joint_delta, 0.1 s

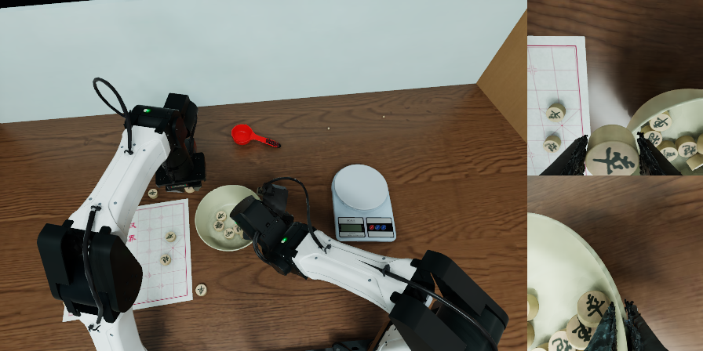R joints 46 92 50 -12 24 50, 322 -28 101, 66 9 -74, -14 -96 -24, 8. L joints -17 117 109 -79 0 -18, 389 137 157, 5 0 -100, 4 -100 0, 25. Camera 23 -15 813, 50 -3 -87, -10 -99 -2

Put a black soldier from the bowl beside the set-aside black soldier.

R500500500500500500492 L539555555506507552498
